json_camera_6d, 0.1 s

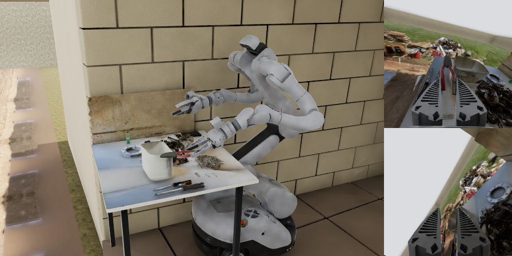R -89 -100 1904, -71 26 -65, -34 68 65, 52. L -2 117 1654, -86 51 -7, -36 -49 79, 46. Camera 827, 0 -94 -34
{"right": {"position": [-0.089, -0.100, 1.904], "rotation": [-0.615, -0.684, 0.392, -0.344, 0.680, 0.647], "gripper": 0.052}, "left": {"position": [-0.002, 0.117, 1.654], "rotation": [-0.369, -0.704, -0.607, -0.362, -0.493, 0.791], "gripper": 0.046}}

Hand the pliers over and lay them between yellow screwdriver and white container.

{"right": {"position": [-0.090, -0.100, 1.904], "rotation": [-0.615, -0.684, 0.392, -0.344, 0.680, 0.647], "gripper": 0.053}, "left": {"position": [-0.018, 0.160, 1.660], "rotation": [-0.436, -0.714, -0.547, -0.435, -0.364, 0.823], "gripper": 0.000}}
